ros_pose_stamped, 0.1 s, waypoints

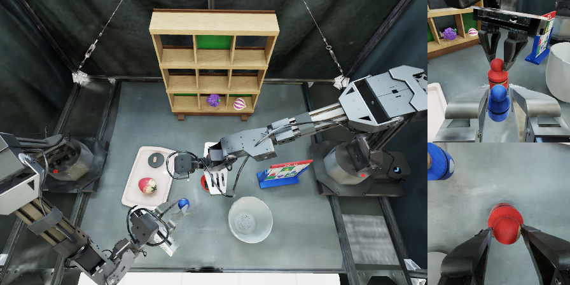R -59 -1 79, -3 24 -97, 99 11 0, 33. L -146 77 111, 72 -64 -25, -67 -75 0, 21. Camera -259 -7 723, 46 -1 -89, 1 -100 2
right_pose: {position: {x: -0.0586, y: -0.0011, z: 0.0786}, orientation: {x: -0.662, y: -0.740, z: -0.079, w: 0.090}}
right_gripper: {position: 0.0326}
left_pose: {position: {x: -0.1465, y: 0.0772, z: 0.1113}, orientation: {x: 0.739, y: -0.283, z: 0.572, w: 0.216}}
left_gripper: {position: 0.0214}

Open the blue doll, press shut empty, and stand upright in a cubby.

right_pose: {position: {x: -0.0592, y: -0.0048, z: 0.0612}, orientation: {x: -0.663, y: -0.742, z: -0.069, w: 0.078}}
right_gripper: {position: 0.0009}
left_pose: {position: {x: -0.1471, y: 0.0781, z: 0.1115}, orientation: {x: 0.738, y: -0.283, z: 0.571, w: 0.220}}
left_gripper: {position: 0.0000}
